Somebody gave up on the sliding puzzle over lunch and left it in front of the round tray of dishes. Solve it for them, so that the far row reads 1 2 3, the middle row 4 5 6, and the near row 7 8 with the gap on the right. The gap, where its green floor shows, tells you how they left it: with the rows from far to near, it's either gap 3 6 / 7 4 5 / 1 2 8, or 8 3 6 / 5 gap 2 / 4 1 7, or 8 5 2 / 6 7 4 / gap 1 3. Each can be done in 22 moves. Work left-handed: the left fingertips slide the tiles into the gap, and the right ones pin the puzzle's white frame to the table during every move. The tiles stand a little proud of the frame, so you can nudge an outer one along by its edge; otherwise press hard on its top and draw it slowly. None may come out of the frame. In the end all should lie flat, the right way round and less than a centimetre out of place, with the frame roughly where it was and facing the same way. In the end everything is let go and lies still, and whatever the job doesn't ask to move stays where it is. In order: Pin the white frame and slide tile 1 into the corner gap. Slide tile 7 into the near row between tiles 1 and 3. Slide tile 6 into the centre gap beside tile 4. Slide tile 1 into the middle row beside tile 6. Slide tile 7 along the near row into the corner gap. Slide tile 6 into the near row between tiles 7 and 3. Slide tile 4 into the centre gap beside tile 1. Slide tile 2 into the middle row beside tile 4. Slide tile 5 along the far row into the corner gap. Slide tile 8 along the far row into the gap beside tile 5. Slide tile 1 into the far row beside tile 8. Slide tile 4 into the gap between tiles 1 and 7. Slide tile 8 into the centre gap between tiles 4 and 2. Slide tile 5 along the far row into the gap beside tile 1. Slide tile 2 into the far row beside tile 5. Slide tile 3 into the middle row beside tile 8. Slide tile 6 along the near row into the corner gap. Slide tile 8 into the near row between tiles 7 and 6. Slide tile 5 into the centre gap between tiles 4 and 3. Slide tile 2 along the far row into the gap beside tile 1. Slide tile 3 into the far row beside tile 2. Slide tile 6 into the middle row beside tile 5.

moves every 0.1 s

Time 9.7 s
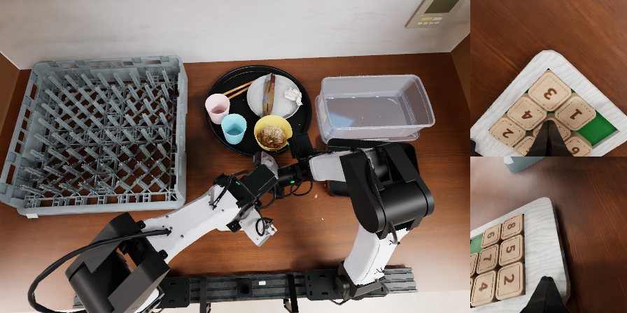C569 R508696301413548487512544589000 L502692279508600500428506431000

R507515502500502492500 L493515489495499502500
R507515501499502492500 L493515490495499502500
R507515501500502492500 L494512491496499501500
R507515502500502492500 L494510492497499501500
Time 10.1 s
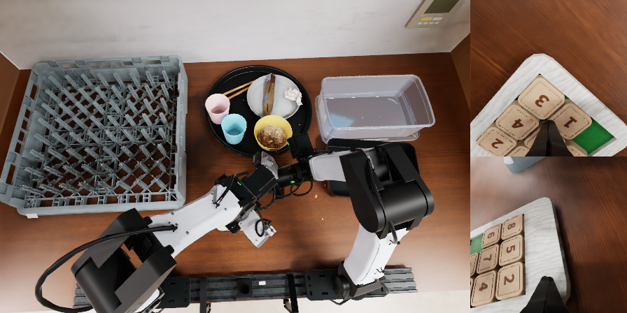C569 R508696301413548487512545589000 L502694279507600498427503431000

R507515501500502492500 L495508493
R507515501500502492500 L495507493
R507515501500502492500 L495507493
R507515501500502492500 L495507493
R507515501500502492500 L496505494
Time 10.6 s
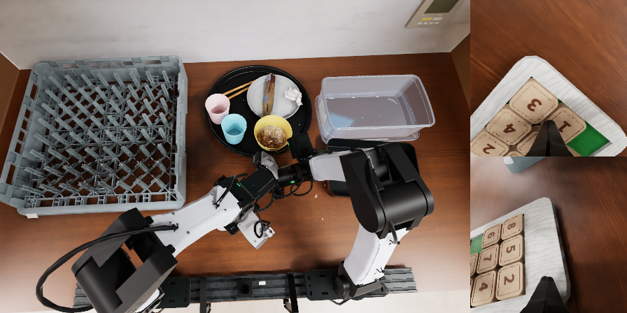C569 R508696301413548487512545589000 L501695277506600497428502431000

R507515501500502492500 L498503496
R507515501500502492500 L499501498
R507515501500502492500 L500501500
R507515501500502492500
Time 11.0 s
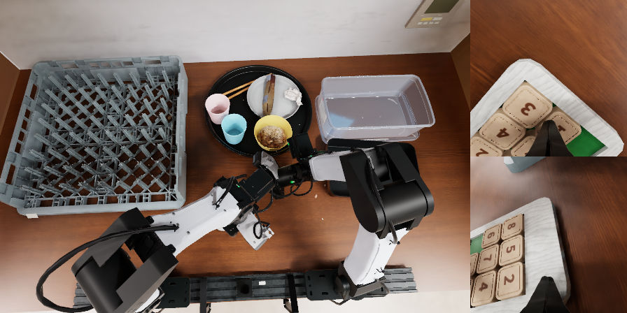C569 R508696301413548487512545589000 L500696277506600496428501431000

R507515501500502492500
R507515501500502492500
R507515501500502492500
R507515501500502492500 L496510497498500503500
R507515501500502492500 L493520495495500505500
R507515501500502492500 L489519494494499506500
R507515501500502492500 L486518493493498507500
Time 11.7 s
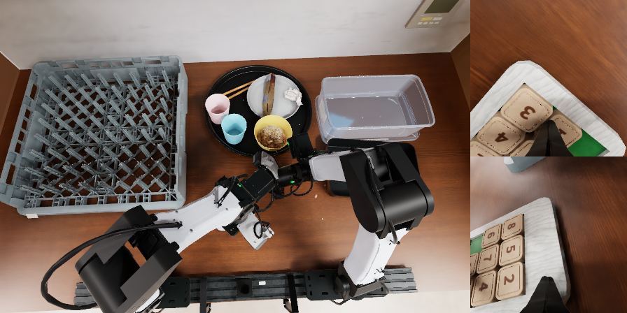C569 R508696301413548487512545589000 L501697277505600495428500431000

R507515501500502492500 L482518492493498508500
R507515501500502492500 L479518492492497508500
R507515501500502492500 L475517492492497509500
R507515501500502492500 L472517492492496510500
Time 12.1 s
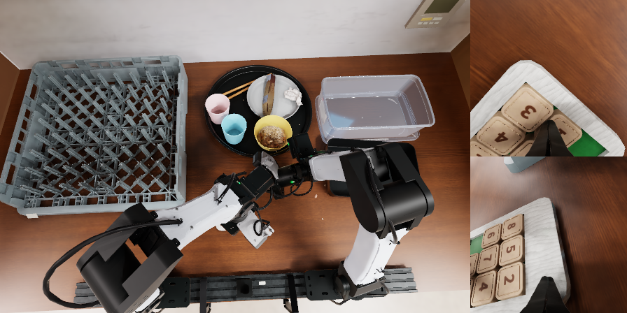C569 R508696301413548487512545589000 L501697277507599492429499429000

R507515501500502492500 L469517492492497512500
R507515501500502492500 L466517492492497513500
R507515501500502492500 L463517492493497514500
R507515501500502492500 L461517491493497514500
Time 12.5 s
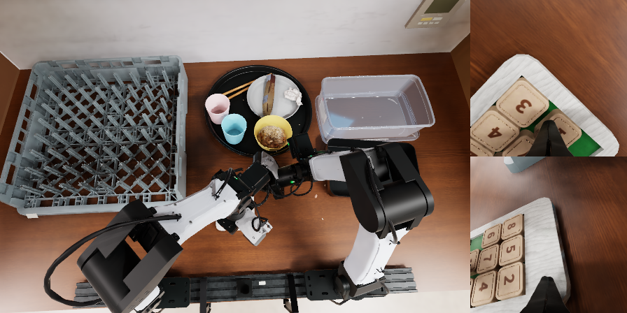C569 R508696301413548487512545589000 L499696277507599488432495427000

R507515501500502492500 L460517491493498515500
R507515501500502492500 L459516491493498515500
R507515501500502492500 L459516491493499515500
R507515501500502492500 L459516491493499515500
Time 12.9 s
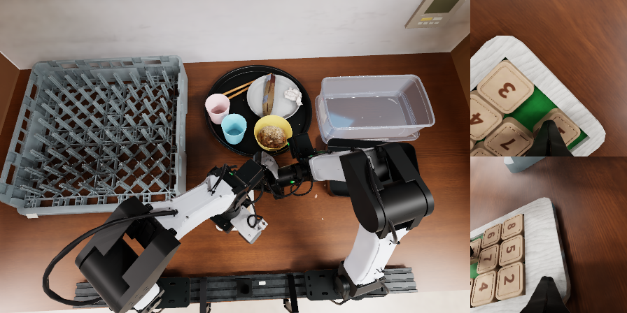C569 R508696301413548487512545589000 L495696277504599484434491425000

R507515501500502492500 L460516491493499515500
R507515501500502492500 L460515491493499514500
R507515501500502492500 L461515491493500514500
R507515501500502492500 L461515491493500514500
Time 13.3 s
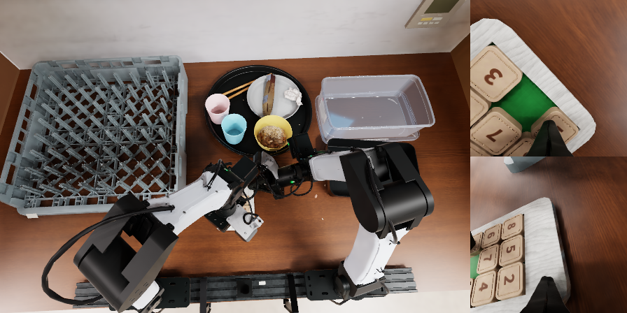C569 R508696301413548487512545589000 L492696277504598480436488424000

R507515501500502492500 L462515492494501515500
R507515501500502492500 L464515492495501515500
R507515501500502492500 L475506496501503511500
R507515501500502492500 L485498499507505507500
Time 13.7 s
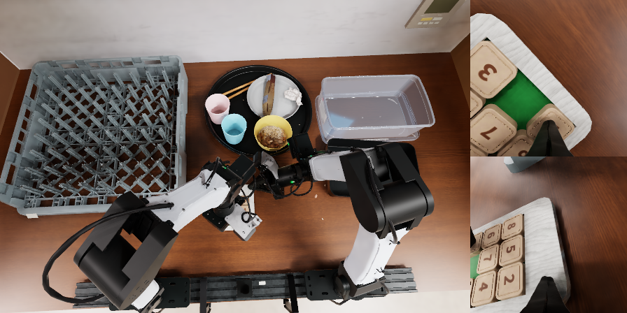C569 R508696301413548487512545589000 L491696277504598479436486424000

R507515501500502492500 L495489503511507503500
R507515501500502492500 L504482507515508499500
R507515501500502492500 L512481517518507497500
R507515501500502492500 L514481523519506496500
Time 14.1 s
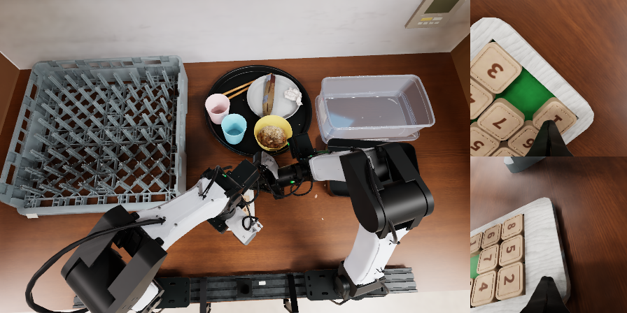C569 R508696301413548487512545589000 L492694277503599489432494427000

R507515501500502492500 L511486525518504498500
R507515501500502492500 L509487524518503499500
R507515501500502492500 L506487519515503500500
R507515501500502492500 L502493514510502501500
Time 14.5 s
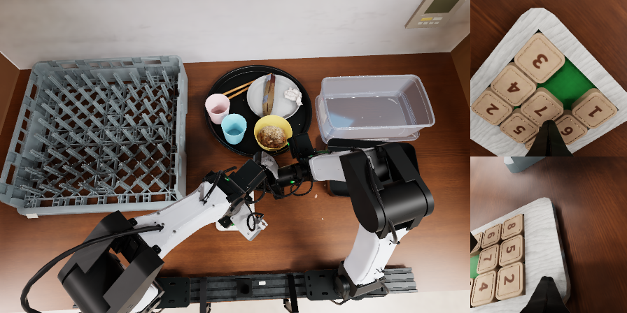C569 R508696301413548487512545589000 L496693284506600504430507429000

R507514501500502492500 L500499511507501502500
R507515501500502492500 L499502509506501503500
R507515501500502492500 L498505507504501504500
R507515501500502492500 L498508505503501504500
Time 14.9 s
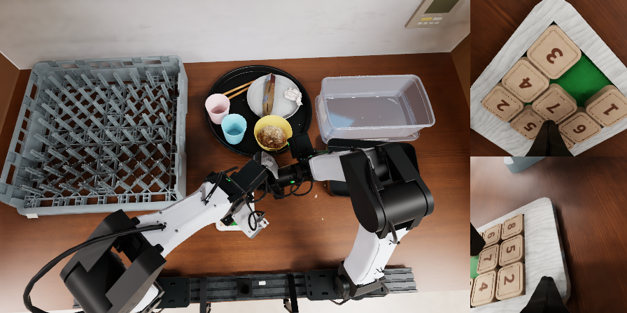C569 R508696301413548487512545589000 L497693286506600508429510430000

R507514501500502492500 L498508505503501504500
R507515501500502492500 L498507505503501504500
R507515501500502492500 L497506504503500504500
R507515501500502492500 L497503503502500503500
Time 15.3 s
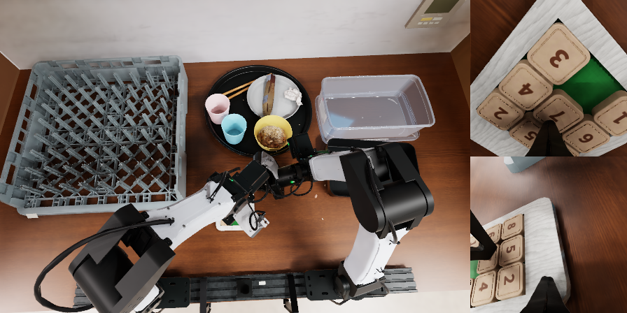C569 R508696301413548487512545589000 L498696287504600509429509430000

R507515501500502492500 L497501503502500503500
R507515501500502492500 L498500503502500502500
R507515501500502492500 L498500503502500502500
R507515501500502492500 L498499503502500502500
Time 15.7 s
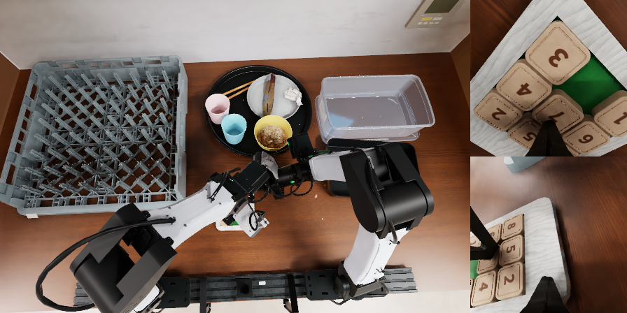C569 R508696301413548487512545589000 L497696287503600509429509430000

R507515501500502492500 L498499502
R507515501500502492500 L499499502
R507515501500502492500
R507514501500502492500
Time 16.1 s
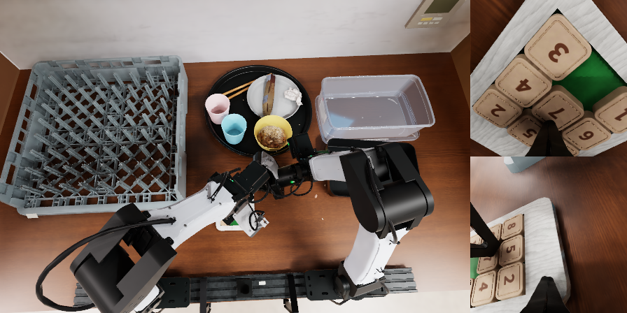C569 R508696301413548487512545589000 L497696287502599511429509430000

R507515501500502492500
R507515501500502492500
R507515501500502492500
R507515501500502492500
R507515501500502492500 L498510497498501502500
R507515501500502492500 L496520495495500505500
R507515501500502492500 L493519493494500506500
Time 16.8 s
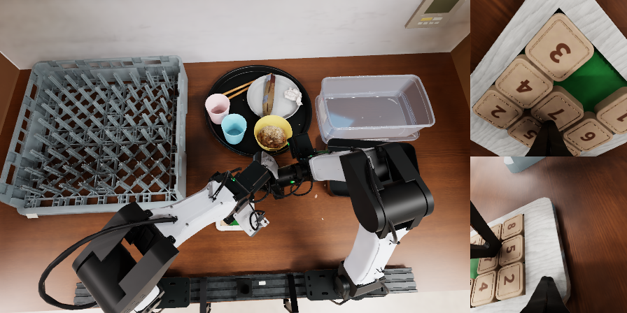C569 R508696301413548487512545589000 L497697288501599510429508430000

R507515501500502492500 L490520490493500506500
R507515501500502492500 L489519485493501506500
R507515501500502492500 L489519481493502507500
R507515501500502492500 L490519478492503508500
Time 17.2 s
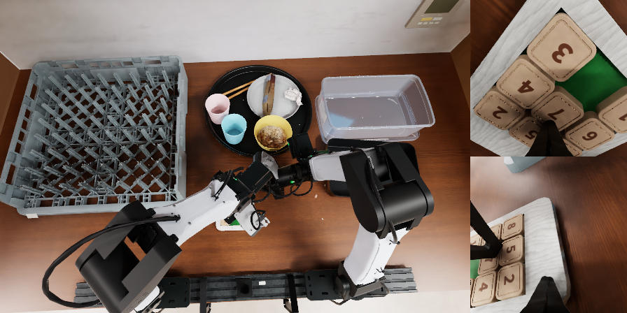C569 R508696301413548487512545589000 L497697288499599511428507431000

R507515501500502492500 L490519475491503508500
R507515501500502492500 L490519471489503507500
R507515501500502492500 L491519468488503506500
R507515501500502492500 L491519465487503506500
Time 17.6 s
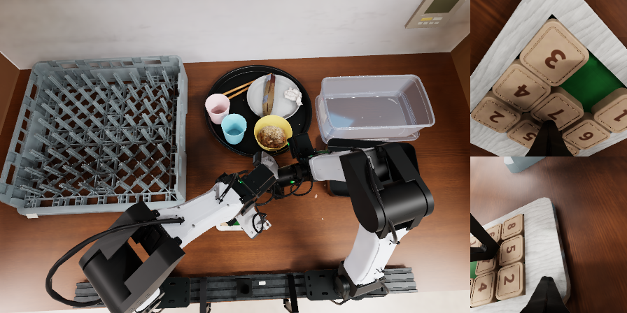C569 R508696301413548487512545589000 L497696287495599512426505433000

R507515501500502492500 L491519464486503506500
R507515501500502492500 L491518463486503506500
R507515501500502492500 L491518463486503506500
R507515501500502492500 L491518464486502506500
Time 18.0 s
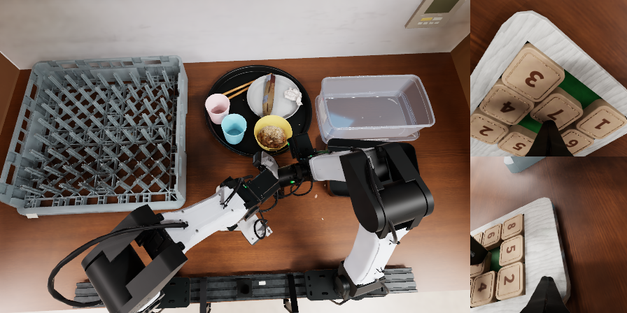C569 R508696301413548487512545589000 L497696283492599510424500435000

R507515501500502492500 L490518464486502506500
R507514501500502492500 L491518464487502506500
R507515501500502492500 L491517464487502506500
R507514501500502492500 L490517465487502506500
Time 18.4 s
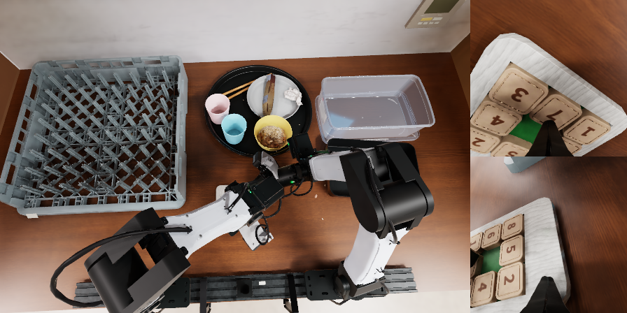C569 R508696301413548487512545589000 L497696280489599509423498436000

R507515501500502492500 L490517463486501505500
R507515501500502492500 L490517464485501505500
R507515501500502492500 L490518466485501504500
R507515501500502492500 L494508480490498498500
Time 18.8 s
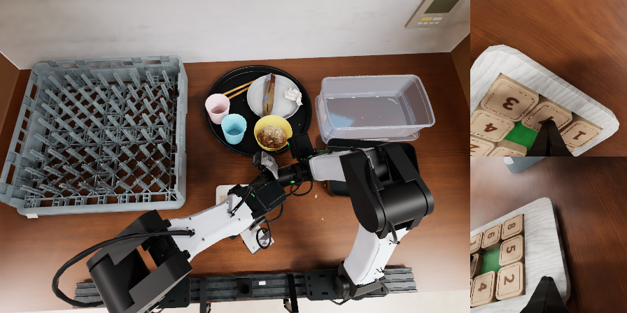C569 R508696301413548487512545589000 L497696278487599509423495437000

R507515501500502492500 L497498491493496493500
R507515501500502492500 L500490499497494488500
R507515501500502492500 L505481509501493485500
R507515501500502492500 L492480516501494489500
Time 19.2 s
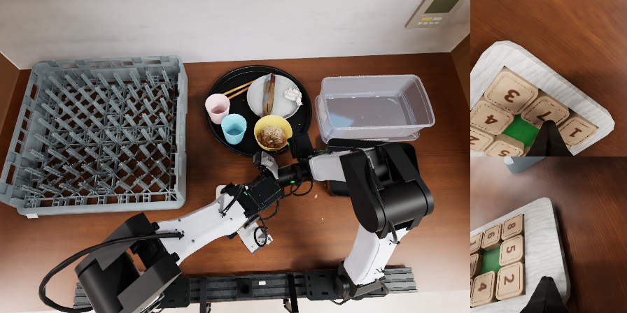C569 R508696301413548487512545589000 L497694278494600507426500433000

R507515501500502492500 L481483517499495494500
R507515501500502492500 L474489514497498499500
R507515501500502492500 L477492508
R507515501500502492500 L484496506497502500500
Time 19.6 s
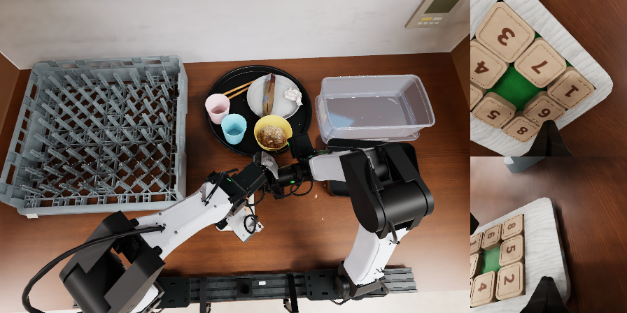C569 R508696301413548487512545589000 L490692283493600505429499430000

R507515501500502492500 L488500503497502500500
R507515501500502492500 L489504501496502500500
R507515501500502492500 L490506501496501500500
R507515501500502492500 L490508499495501501500
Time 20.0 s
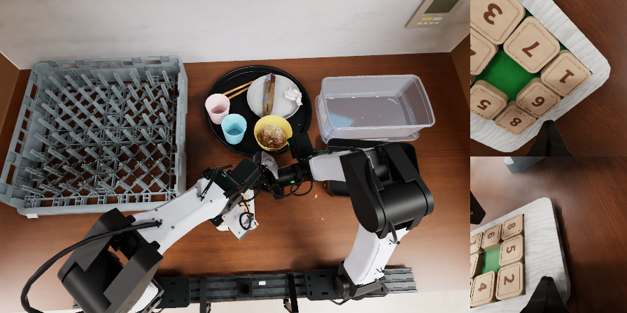C569 R508696301413548487512545589000 L487693284492600504429497430000

R507515501500502492500 L491509498495501501500
R507515501500502492500 L491508498495501501500
R507515501500502492500 L491508499495500501500
R507515501500502492500 L492506499496500501500
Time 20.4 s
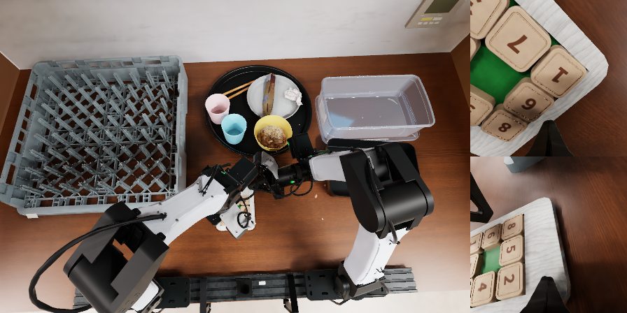C569 R508696301413548487512545589000 L485695285490599501429493430000

R507515501500502492500 L494504498497500500500
R507515501500502492500 L496502499
R507515501500502492500 L496501499
R507514501500502492500 L496501499
R507515501500502492500 L496501499
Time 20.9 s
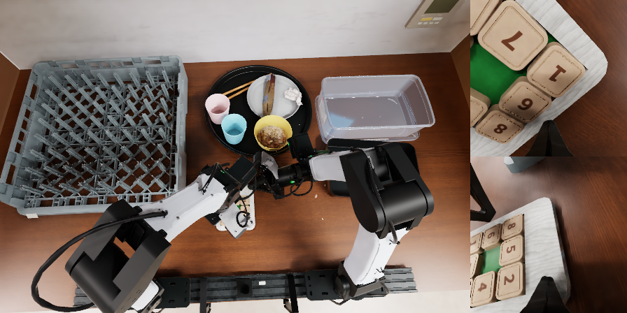C569 R508696301413548487512545589000 L485695285489599500429492430000

R507515501500502492500 L497501498
R507515501500502492500 L499501497
R507515501500502492500 L499501497
R507515501500502492500 L499501498
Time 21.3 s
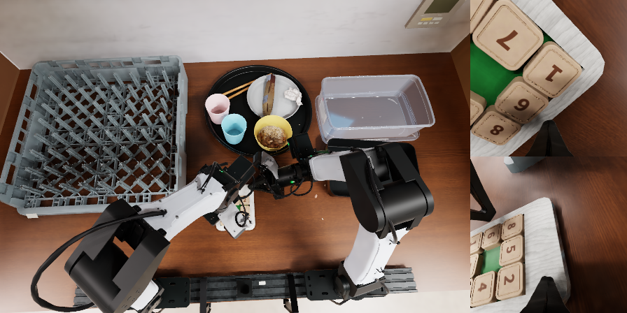C569 R509696301413548487512545589000 L484696284490599499428492431000

R507515501500502492500
R507515501500502492500
R507515501500502492500
R507515501500502492500
R507515501500502492500 L500505501499500501500
R507515501500502492500 L500511501
R507515501500502492500 L502511501
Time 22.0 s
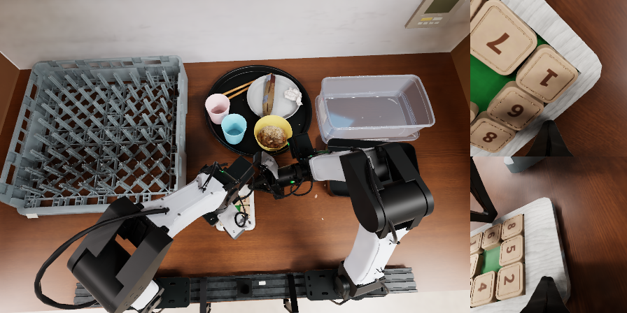C569 R509696301413548487512545589000 L484697284489599497428490431000

R507515501500502492500 L504507501
R507515501500502492500 L512502502503500498500
R507515501500502492500 L519499504505500496500
R507515501500502492500 L525499504507500495500
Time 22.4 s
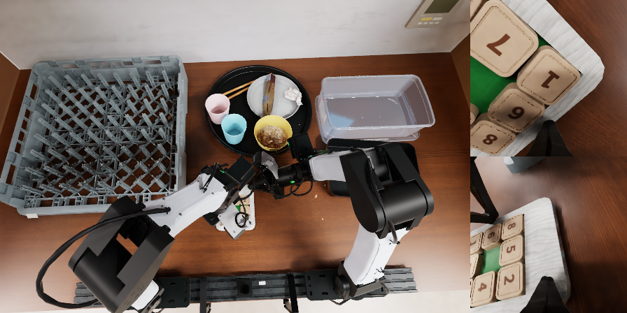C569 R509696301413548487512545589000 L485697284489599499428491431000

R507515501500502492500 L532499504508500493500
R507515501500502492500 L531499502507500492500
R507515501500502492500 L524499499505499494500
R507515501500502492500 L516486500505498494500
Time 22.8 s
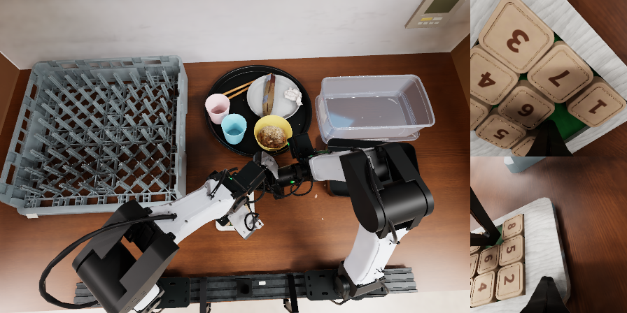C569 R509696301413548487512545589000 L492698286496600506428501431000

R507515501500502492500 L509473500506499494500
R507515501500502492500 L507473490501500494500
R507515501500502492500 L506479479495501496500
R507515501500502492500 L505490470490501498500
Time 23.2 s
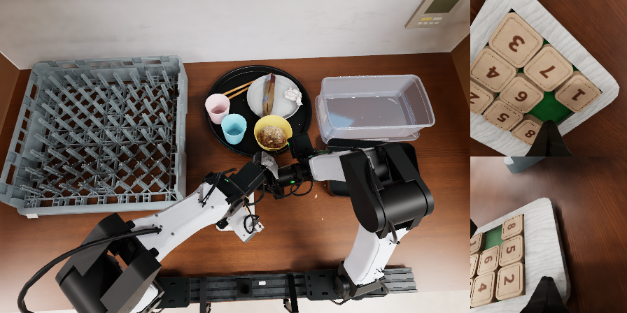C569 R509696301413548487512545589000 L492692283499600505428503431000

R507515501500502492500 L507493469488501498500
R507515501500502492500 L505504469486500500500
R507515501500502492500 L502514469484499503500
R507515501500502492500 L502514478488499503500
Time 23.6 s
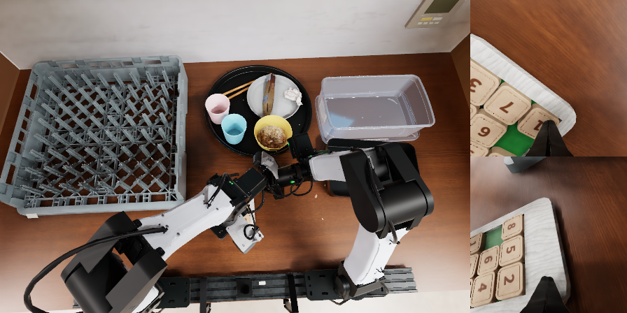C569 R509696301413548487512545589000 L491694273495599488428488432000

R507515501500502492500 L502510486493500503500
R507515501500502492500 L504502493
R507515501500502492500 L504507495498500501500
R507515501500502492500 L503514496497500502500
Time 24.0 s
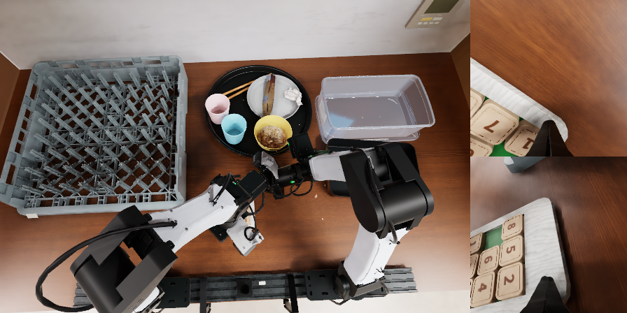C569 R509696301413548487512545589000 L491696271494599484428485432000

R507514501500502492500 L503512498
R507515501500502492500 L504507501499500500500
R507515501500502492500 L505502509502500497500
R507514501500502492500 L507499517505500494500
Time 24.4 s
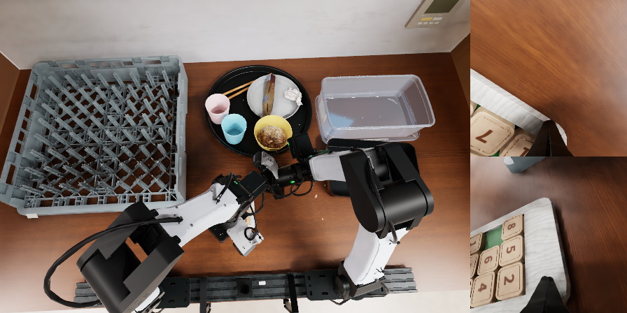C569 R509696301413548487512545589000 L491697270493598482428482433000

R507514501500502492500 L506499524506500492500
R507514501500502492500 L506498530509501492500
R507514501500502492500 L504498529509501493500
R507514501500502492500 L501497522507502496500
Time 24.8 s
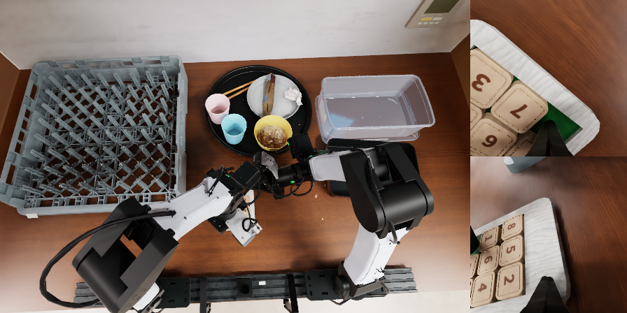C569 R509696301413548487512545589000 L492698278502599487428492431000

R507514501500502492500 L502485516508502495500
R507514501500502492500 L504472510509502495500
R507514501500502492500 L514472507511500493500
R507514501500502492500 L521478503510499494500
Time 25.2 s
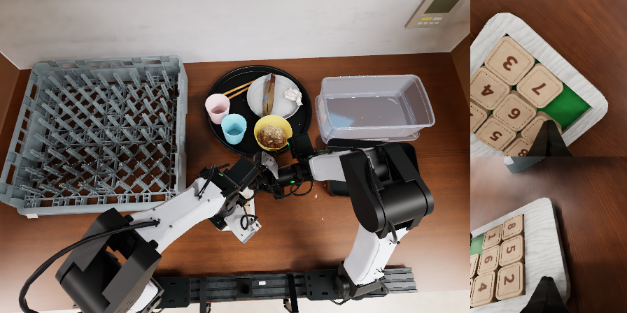C569 R509696301413548487512545589000 L493693280507600493427500431000

R507514501500502492500 L523488498507498496500
R507514501500502492500 L519493498506498497500
R507514501500502492500 L514497500504498498500
R507514501500502492500 L509501500503498500500
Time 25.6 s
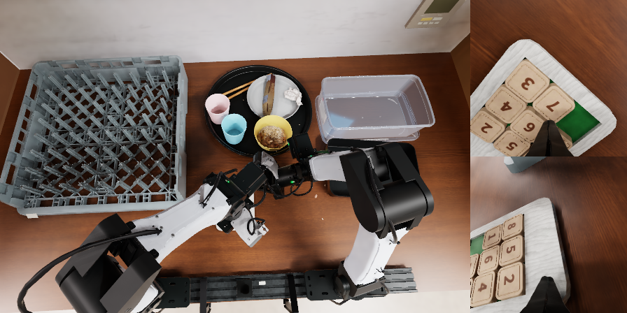C569 R509696301413548487512545589000 L498692278510599496428504431000

R507514501500502492500 L508504499
R507514501500502492500 L507507499501499502500
R507514501500502492500 L505509497
R507514501500502492500 L505510497
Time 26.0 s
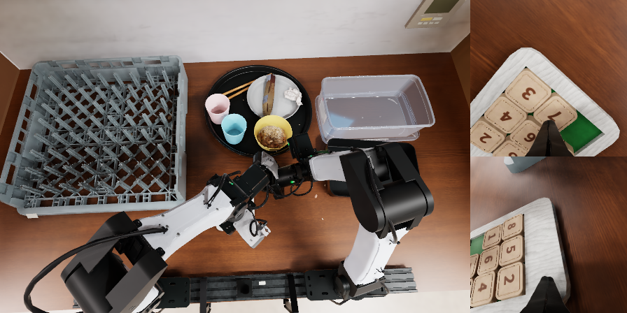C569 R509696301413548487512545589000 L499693278509599496428504431000

R507514501500502492500 L507509498501499502500
R507514501500502492500 L505508498
R507514501500502492500 L503506499
R507514501500502492500 L503503500
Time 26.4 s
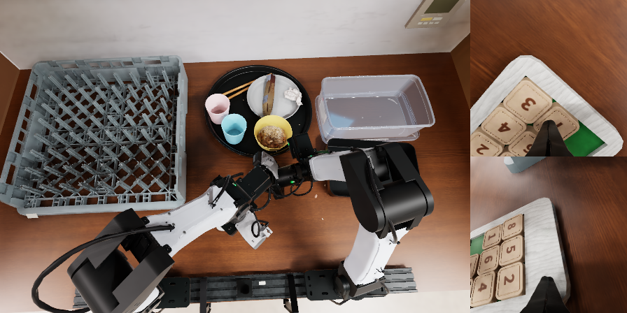C569 R509696301413548487512545589000 L500695277508600495428503430000

R507514501500502492500 L503502501
R507514501500502492500 L503502500
R507514501500502492500 L503502500
R507514501500502492500 L502502500
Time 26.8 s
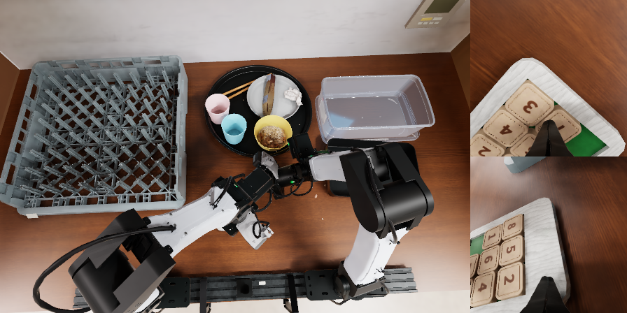C569 R509696301413548487512545589000 L501695277508600496428503430000

R507514501500502492500 L501502501
R507514501500502492500
R507514501500502492500
R507514501500502492500
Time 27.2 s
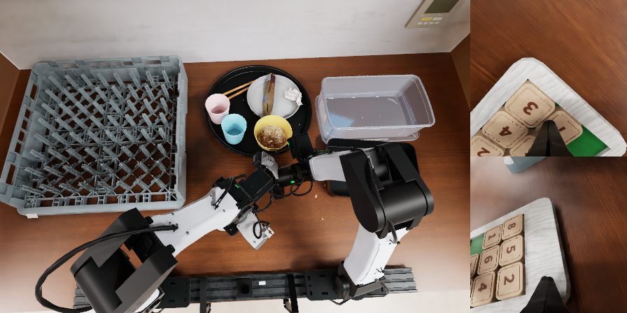C569 R509696301413548487512545589000 L501696277507600497429503430000

R507514501500502492500
R507514501500502492500
R507514501500502492500
R507514501500502492500 L498509497497501503500
R507515501500502492500 L495519494494501506500
R507514501500502492500 L492517494494500506500
R507514501500502492500 L487518493493499507500
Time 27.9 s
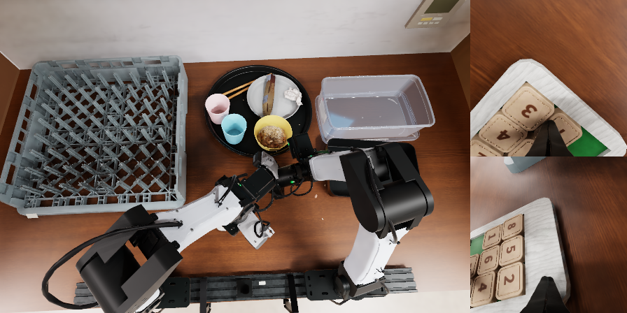C569 R509696301413548487512545589000 L501697277505600495429500430000

R507514501500502492500 L483517492493499507500
R507514501500502492500 L480517491493498507500
R507514501500502492500 L477517491492497508500
R507514501500502492500 L473517491491497509500
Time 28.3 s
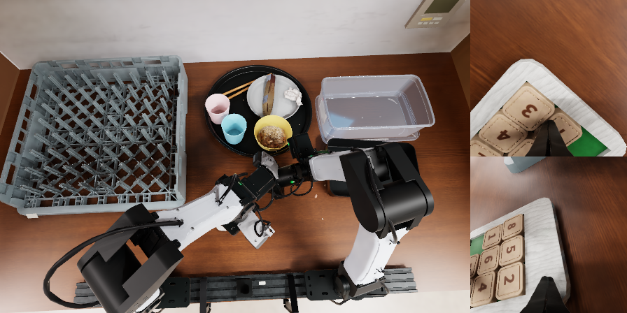C569 R509696301413548487512545589000 L501697277505600493429499430000

R507514501500502492500 L471516491491496510500
R507514501500502492500 L468516491491496511500
R507514501500502492500 L464516491491496512500
R507514501500502492500 L464516491491497512500
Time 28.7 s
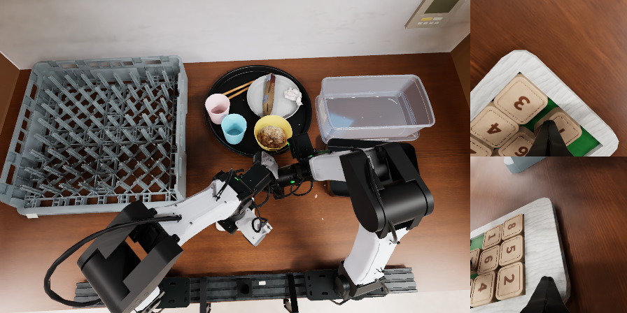C569 R509696301413548487512545589000 L499697277505599490431496427000

R507514501500502492500 L464516490491497512500
R507514501500502492500 L464516490491498512500
R507514501500502492500 L463515490491498512500
R507514501500502492500 L463515490491498512500
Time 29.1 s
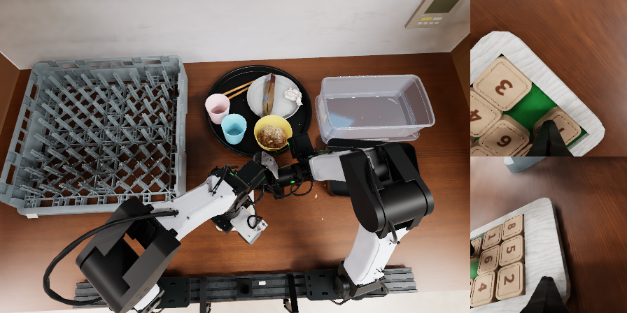C569 R509696301413548487512545589000 L495696277502599486433491426000

R507514501500502492500 L464515490492498512500
R507514501500502492500 L464515490492499512500
R507514501500502492500 L464515490492499512500
R507514501500502492500 L462515490491499512500
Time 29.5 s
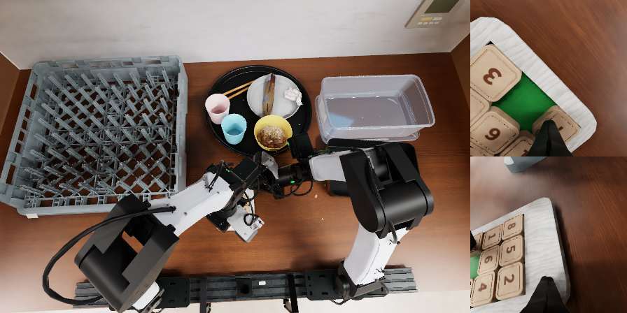C569 R509696301413548487512545589000 L492696277502598482435488425000

R507514501500502492500 L463515490493499513500
R507514501500502492500 L465515490494500513500
R507514501500502492500 L476506494500502509500
R507514501500502492500 L487497498505504505500
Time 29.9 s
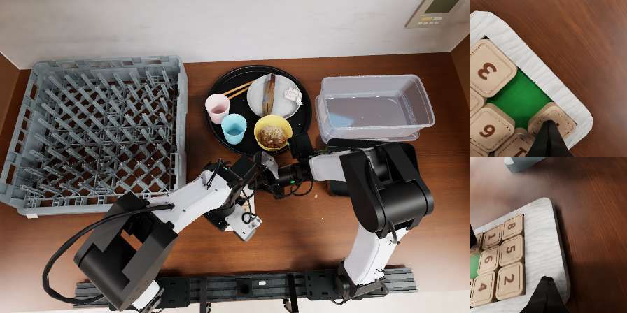C569 R509696301413548487512545589000 L491696277502598481435487425000

R507514501500502492500 L496489502510506501500
R507514501500502492500 L507481505513507497500
R507514501500502492500 L514479514516506494500
R507514501500502492500 L516481521517505494500
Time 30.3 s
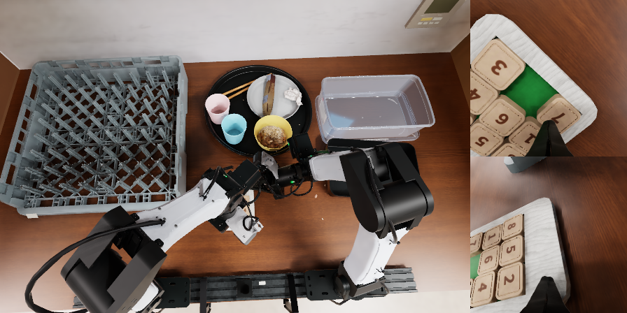C569 R509696301413548487512545589000 L493693279503600493431497428000

R507514501500502492500 L512486523517503496500
R507514501500502492500 L510489521515503498500
R507514501500502492500 L507489516512502498500
R507514501500502492500 L503495511508501500500
